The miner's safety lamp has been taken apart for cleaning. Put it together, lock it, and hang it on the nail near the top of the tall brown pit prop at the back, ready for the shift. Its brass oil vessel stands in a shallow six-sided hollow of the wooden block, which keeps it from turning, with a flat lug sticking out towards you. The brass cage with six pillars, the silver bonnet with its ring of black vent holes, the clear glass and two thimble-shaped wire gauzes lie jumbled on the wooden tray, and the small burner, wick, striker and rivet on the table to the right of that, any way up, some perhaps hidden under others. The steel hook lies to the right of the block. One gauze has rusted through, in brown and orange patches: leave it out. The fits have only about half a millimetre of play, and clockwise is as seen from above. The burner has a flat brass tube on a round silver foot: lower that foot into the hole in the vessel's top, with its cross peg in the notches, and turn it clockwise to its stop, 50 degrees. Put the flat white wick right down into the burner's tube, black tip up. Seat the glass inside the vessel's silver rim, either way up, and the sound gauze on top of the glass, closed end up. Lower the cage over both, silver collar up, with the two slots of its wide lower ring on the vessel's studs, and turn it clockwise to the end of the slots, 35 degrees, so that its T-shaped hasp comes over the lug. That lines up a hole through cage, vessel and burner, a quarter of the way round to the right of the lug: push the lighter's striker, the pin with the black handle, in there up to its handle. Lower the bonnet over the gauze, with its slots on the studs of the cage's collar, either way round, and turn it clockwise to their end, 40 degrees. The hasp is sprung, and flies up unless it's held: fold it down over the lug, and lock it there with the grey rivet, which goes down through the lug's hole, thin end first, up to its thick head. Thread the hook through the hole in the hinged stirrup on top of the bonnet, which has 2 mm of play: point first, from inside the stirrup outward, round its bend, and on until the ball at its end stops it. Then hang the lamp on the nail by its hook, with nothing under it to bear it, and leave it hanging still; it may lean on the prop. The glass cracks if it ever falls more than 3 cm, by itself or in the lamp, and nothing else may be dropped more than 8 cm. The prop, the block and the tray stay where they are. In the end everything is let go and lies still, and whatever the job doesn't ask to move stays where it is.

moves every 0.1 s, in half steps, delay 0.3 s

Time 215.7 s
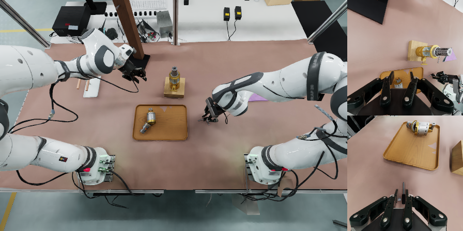C570 R549730326453587485470500595024e617575293 L449682372541591500591459501052e380567274

R495516497501498503491
R495514497501498503491
R495512497501498503488
R497510498
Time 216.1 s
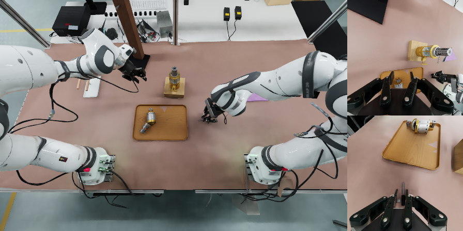C570 R548731326453587485470500595024e616576295 L449682372541591500591459501052e380567274

R496510500
R497510501
R497510501
R498510499
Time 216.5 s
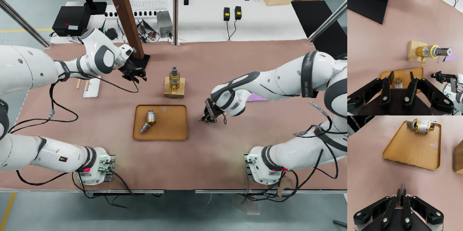C570 R548732326452587485470500595012e616576296 L449682372541591500591459501052e380567274

R498508499
R501508498
R501508498
R501506498
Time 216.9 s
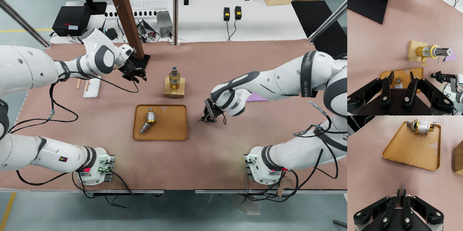C570 R547732326451586485469499595012e616577297 L449682372541591500591459501052e380567274

R500500500498500499488
R499494502500500500488
R499494502500500500490
R502494501500500500495
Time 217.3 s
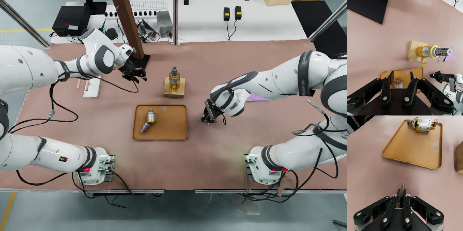C570 R547734326452586485469500595011e616578298 L449682372541591500591459501052e380567274

R502494501500500500495
R502494501500500500495
R502494501
R502494501
R502494501
R502494501
R503494499
R503494499
R501494498
R501494498
R502496497
R503496495
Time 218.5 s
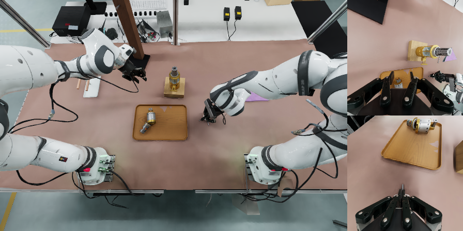C570 R547734326452586485469500595005e616578299 L449682372541591500591459501052e380567274

R503498495
R504500493
R503502495
R503502495
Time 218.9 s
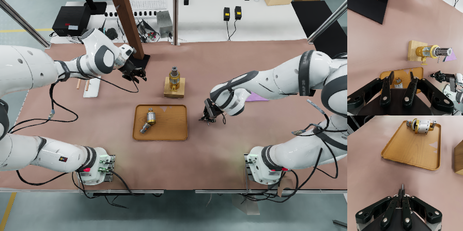C570 R547733327452586485469499595005e616577298 L449682372541591500591459501052e380567274

hold
hold
hold
hold
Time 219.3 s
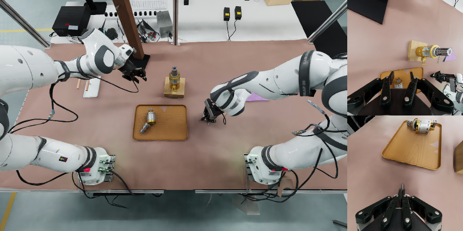C570 R547733326452586485469500595005e616577298 L449682372541591500591459501052e380567274

hold
R499492502
R499486502
R499474502
R502464501
R490466510
R478472520
R469486526
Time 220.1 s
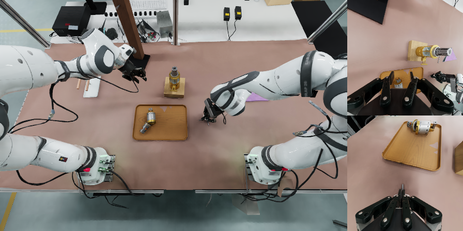C570 R547731326452586484469500595005e616576296 L449682372541591500591459501052e380567274

R465500526
R462508527
R466518520
R473528515
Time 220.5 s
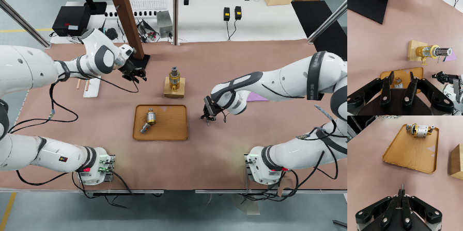C570 R545727328453587485469500595005e617574292 L449682372541591500591459501052e380567274

R478532511
R482536513
R483538514
R484534516
